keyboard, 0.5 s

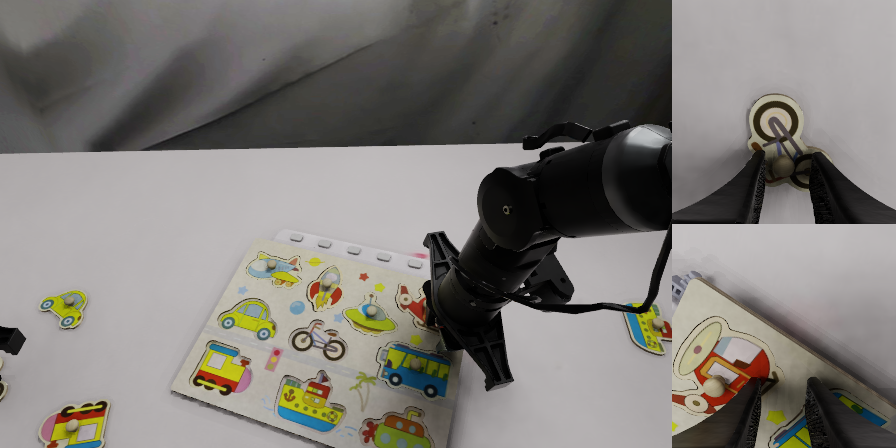R 108 436 297, -14 97 20, 24 23 -94, 25. L -412 458 259, 0 100 -1, 100 0 3, 25. Camera 477, -2 67 74, 100 3 0

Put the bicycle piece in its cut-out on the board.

L> x25
